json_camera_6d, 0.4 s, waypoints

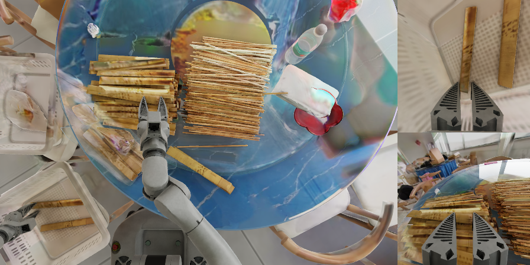R -165 -113 905, -14 -75 64, 98 -1 20, 50. L -815 377 1254, -5 -19 98, 15 97 20, 35. Camera 1007, 1 -6 -100
{"right": {"position": [-0.165, -0.113, 0.905], "rotation": [0.139, -0.659, -0.739, 0.980, -0.013, 0.196], "gripper": 0.050}, "left": {"position": [-0.815, 0.377, 1.254], "rotation": [0.987, -0.159, 0.024, 0.152, 0.969, 0.197], "gripper": 0.035}}

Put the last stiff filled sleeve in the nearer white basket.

{"right": {"position": [-0.169, -0.116, 0.895], "rotation": [0.131, -0.655, -0.744, 0.982, -0.019, 0.190], "gripper": 0.051}, "left": {"position": [-0.815, 0.378, 1.253], "rotation": [0.986, -0.164, 0.026, 0.155, 0.967, 0.200], "gripper": 0.036}}
